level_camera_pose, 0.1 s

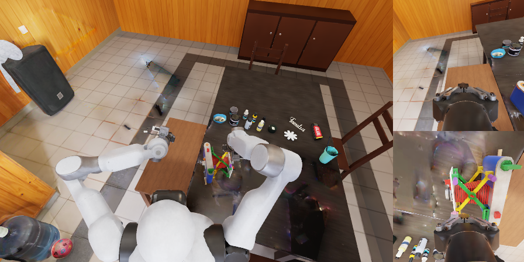R 208 1000 658, -4 93 38, -100 -3 -3, 0. L -136 911 728, 10 60 79, 96 14 -23, 0. Camera 1162, 2 77 63, 100 -2 0
R552750414496593538400497497000 L466728432510560579596514477000

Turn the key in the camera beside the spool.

R546746419492589544402502478000
